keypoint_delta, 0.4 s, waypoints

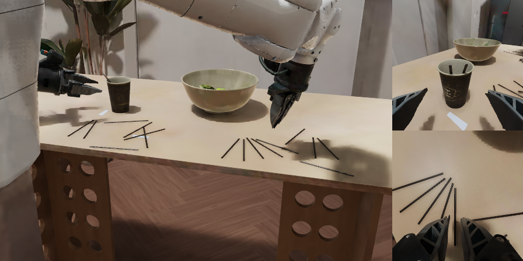R 194 390 997, -20 96 18, 68 0 73, 16. L -289 372 1217, 90 25 35, 36 0 -93, 85. Camera 450, 0 38 92, 100 0 0

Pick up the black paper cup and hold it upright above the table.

R491516510495500497501500503 L508504502500500500500500500
